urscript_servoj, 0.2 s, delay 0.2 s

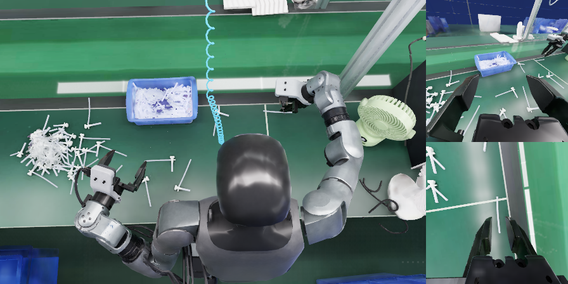R joints -71 -40 41 44 2 11 79, 353 -139 51, 5 45 -89, 99 -13 -2, 22. L joints 11 18 78 -41 -23 51 -83, 156 280 168, 90 -36 -25, -36 -93 6, 82. Camera -55 74 965, 31 0 -95, 0 -100 0
servoj([-1.2435, -0.7019, 0.7160, 0.7765, 0.0375, 0.1955, 1.3727]) # right
rq_move(187) # right
servoj([0.1881, 0.3106, 1.3691, -0.7122, -0.4028, 0.8854, -1.4564]) # left
rq_move(0) # left

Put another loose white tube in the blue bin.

servoj([-1.2406, -0.6997, 0.7106, 0.7919, 0.0364, 0.1882, 1.3701]) # right
